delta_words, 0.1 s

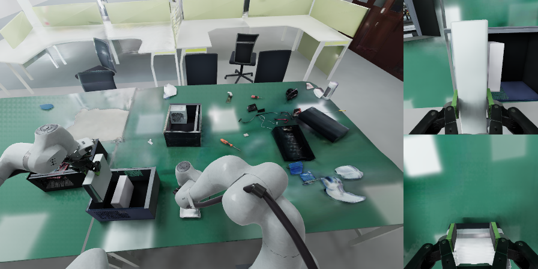R -105 1060 471, 0 100 1, 100 0 -4, 60. L -575 782 480, 0 100 7, 100 0 4, 45. Camera 1095, -2 73 69, 100 2 0

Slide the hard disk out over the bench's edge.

R right 1 down 20 away 8 tipaway 0 close 1 L right 6 down 31 near 1 tipaway 0 close 40
